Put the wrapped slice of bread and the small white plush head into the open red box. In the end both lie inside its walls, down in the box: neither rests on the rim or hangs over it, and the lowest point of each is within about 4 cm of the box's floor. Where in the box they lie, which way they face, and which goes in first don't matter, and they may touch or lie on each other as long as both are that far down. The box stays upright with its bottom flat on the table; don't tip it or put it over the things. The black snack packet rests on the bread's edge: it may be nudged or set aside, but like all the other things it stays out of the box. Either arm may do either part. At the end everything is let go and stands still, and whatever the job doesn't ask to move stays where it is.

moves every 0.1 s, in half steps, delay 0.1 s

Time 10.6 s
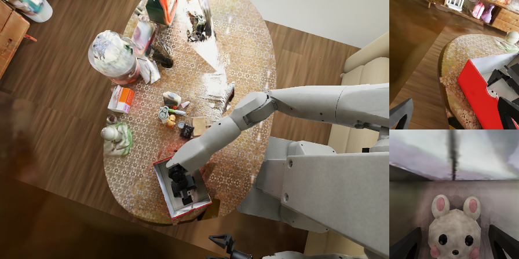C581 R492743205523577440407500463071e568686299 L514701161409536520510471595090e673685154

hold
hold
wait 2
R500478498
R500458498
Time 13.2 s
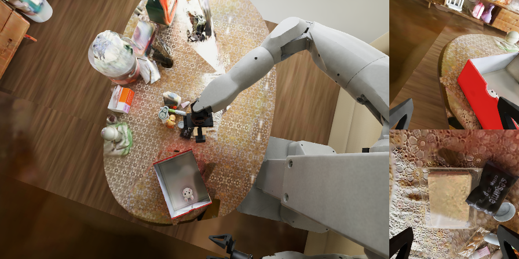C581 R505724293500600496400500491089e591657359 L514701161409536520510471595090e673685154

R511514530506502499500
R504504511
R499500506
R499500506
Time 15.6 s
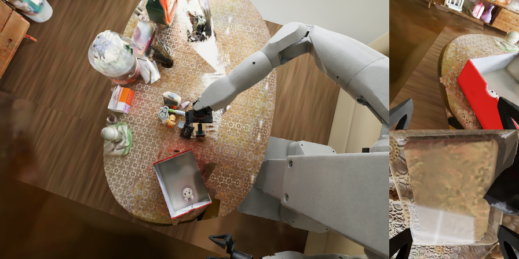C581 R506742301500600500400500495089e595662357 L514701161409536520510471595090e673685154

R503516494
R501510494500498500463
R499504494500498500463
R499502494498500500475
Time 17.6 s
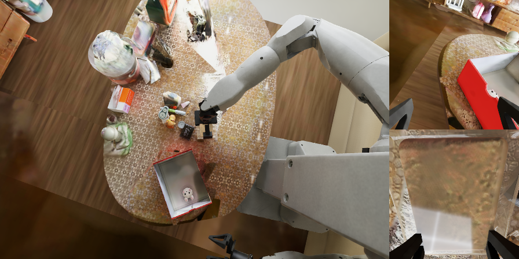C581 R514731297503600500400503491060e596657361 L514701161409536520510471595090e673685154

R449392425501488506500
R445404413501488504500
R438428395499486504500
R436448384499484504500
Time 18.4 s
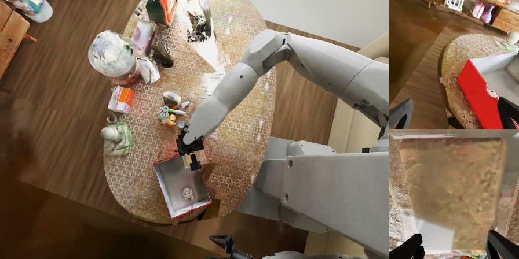C581 R496709261503600500404503473060e565655342 L514701161409536520510471595090e673685154

R424500380499488506500e413490400
R436514384499488504500e423492400
R456524410502490500500
R467518435500492502500
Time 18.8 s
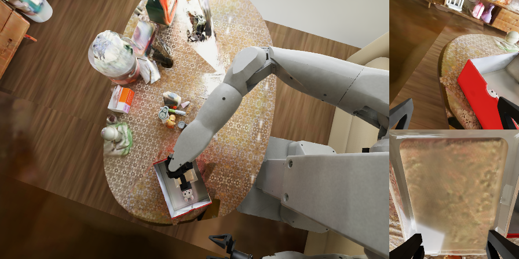C581 R484711240501600500406501466060e551653327 L514701161409536520510471595090e673685154

R483508472
R491502496e491490494
R495500507e495488503
R494498509
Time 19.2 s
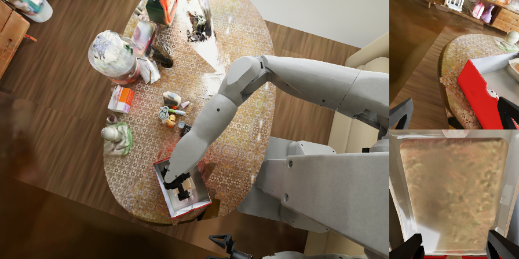C581 R482714233501600499407501462060e547654320 L514701161409536520510471595090e673685154

R492494509
R492494509
R495496505
R497498504
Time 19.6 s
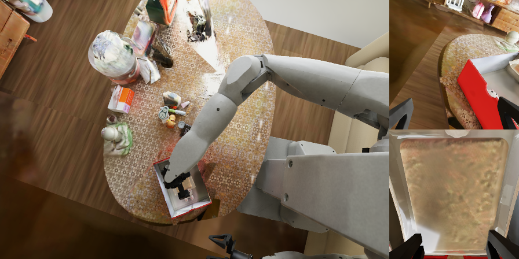C581 R482714234501600500407501463060e547653320 L514701161409536520510471595090e673685154

hold
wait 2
R500520500
R500538500
R502562498
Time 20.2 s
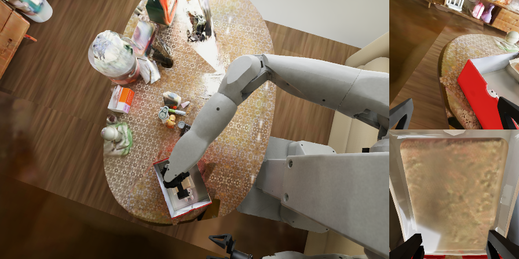C581 R480714235499600500407499463060e547654320 L514701161409536520510471595090e673685154

R509580496
R512568492e505520485
R512562492e503518484
R503552492
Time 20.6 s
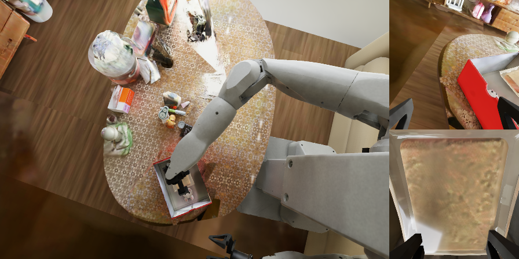C581 R482728236500600500407501464060e549658318 L514701161409536520510471595090e673685154

R496546491
R503534492
R508532491
R505530493
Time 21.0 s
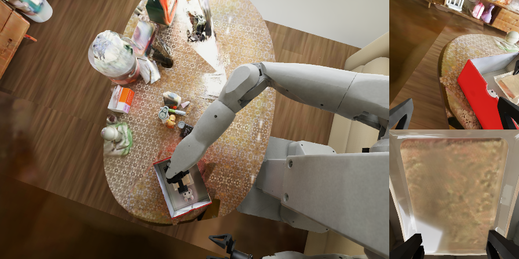C581 R480735236500600500407500464060e550661316 L514701161409536520510471595090e673685154

R503530492
R507526493
R507518493
R505514493
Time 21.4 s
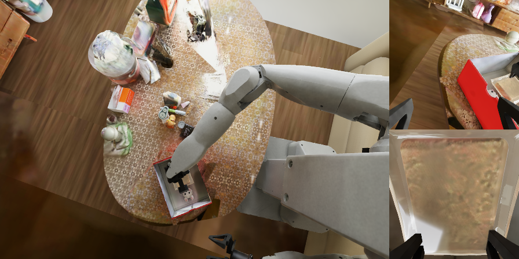C581 R480739236500600500407500464060e551662315 L514701161409536520510471595090e673685154

R503516492
R503518492
R505520493
R507516493
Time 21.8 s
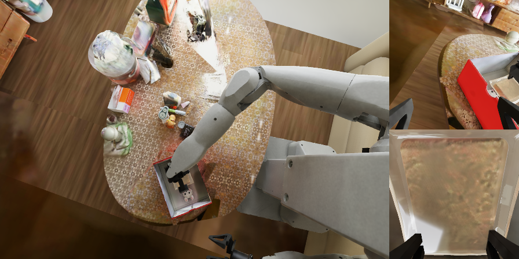C581 R480742236500600500407500464060e551663314 L514701161409536520510471595090e673685154

R507510493
R505506493
R503504492
R503502494
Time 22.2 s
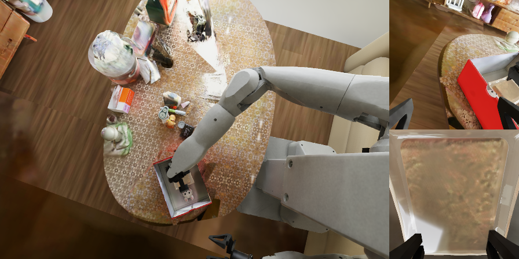C581 R481743235500600500407500464060e551664314 L514701161409536520510471595090e673685154

R503502496
hold
hold
R500500500500500500524
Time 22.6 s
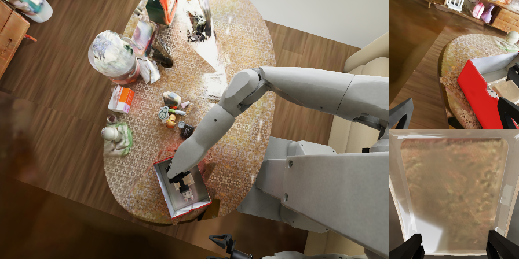C581 R481743235500600500407500464060e551664314 L514701161409536520510471595090e673685154

R500500500500500500524
R500500500500500500517
hold
hold
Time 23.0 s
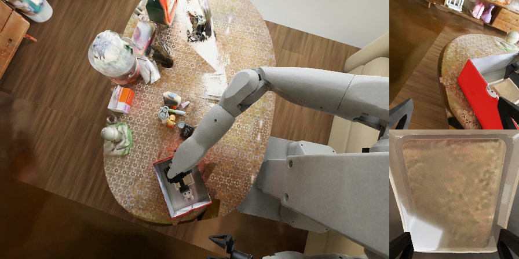C581 R481743235500600500407500464082e551664314 L514701161409536520510471595090e673685154

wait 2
R500476500
R500450500
R498418502
R491394506
R483380517
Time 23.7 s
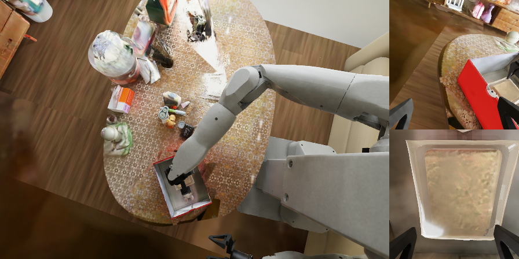C581 R483735234502600500407502463082e550661316 L514701161409536520510471595090e673685154

R483380525
R483408538
R480434543
R488468532
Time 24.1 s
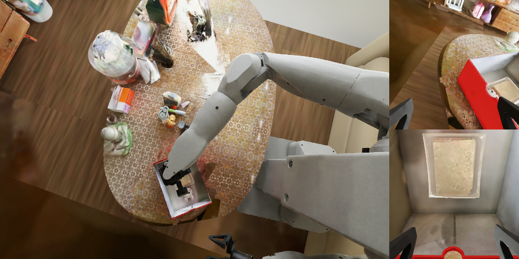C581 R480714237500600499407499463082e547652322 L514701161409536520510471595090e673685154

R497490518e496484511
R503504507e497490504
hold
R497496504
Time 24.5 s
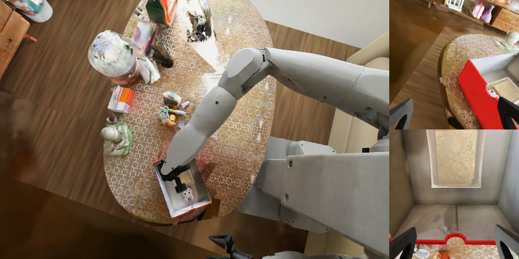C581 R480713241501600500407501463082e547649324 L514701161409536520510471595090e673685154

R496492501
R498496502
hold
hold
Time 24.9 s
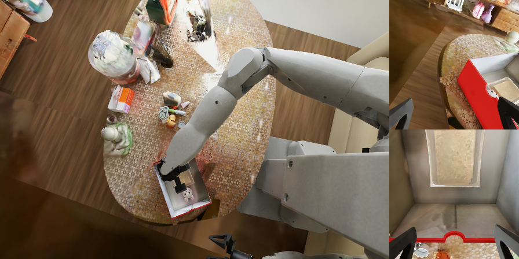C581 R479712241500600500407500463082e547649324 L514701161409536520510471595090e673685154

hold
hold
hold
hold
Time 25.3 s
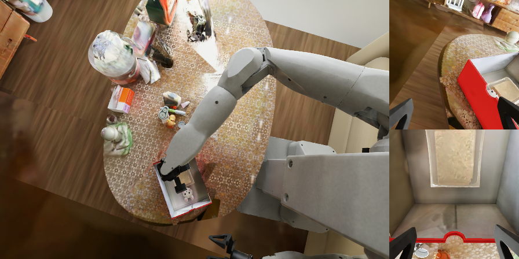C581 R479712240500600500407500463082e547649324 L514701161409536520510471595090e673685154

hold
hold
hold
hold
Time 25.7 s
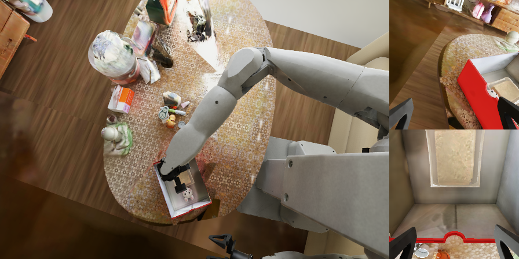C581 R479712240500600500407500463082e547649324 L514701161409536520510471595090e673685154

hold
hold
hold
hold
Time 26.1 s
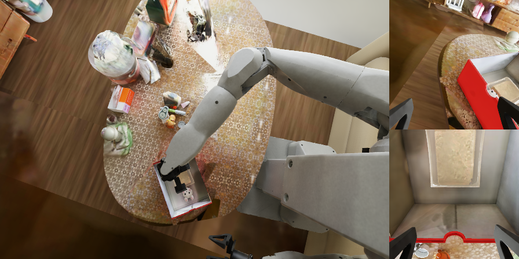C581 R479712240501600500407500463082e547649324 L514701161409536520510471595090e673685154

done
